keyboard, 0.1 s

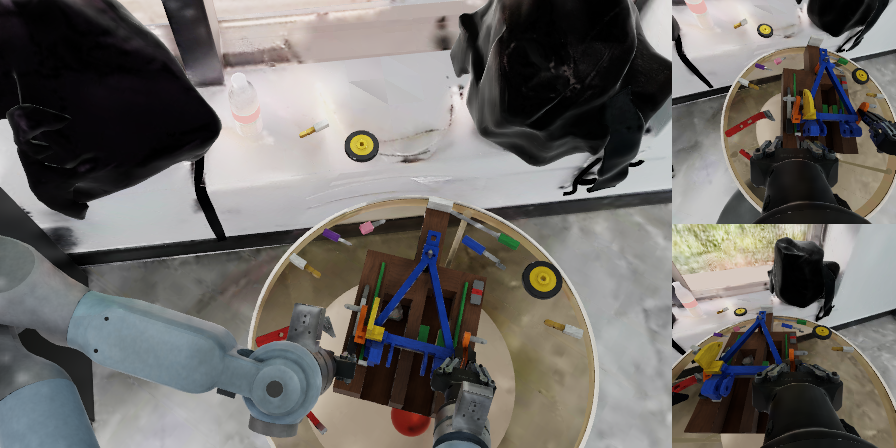R 206 1069 254, 19 66 73, 97 0 -25, 9. L 8 1066 236, 24 92 30, 95 -17 -24, 28. Camera 1232, 0 92 40, 100 0 0

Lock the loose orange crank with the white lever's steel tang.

R> x9 L> a1 x1
